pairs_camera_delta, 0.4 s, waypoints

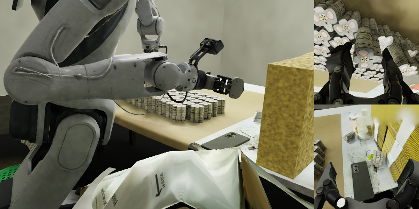R 220 -60 891, 86 8 50, 46 26 -85, 121. L -29 -95 1296, -1 95 32, -94 -12 32, 50. Camera 439, 0 -95 -31

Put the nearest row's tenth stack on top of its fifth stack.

L: position x=+2 y=-51 z=-18 rotation rx=-0.1 ry=-9.0 rz=-3.6 grip=+20
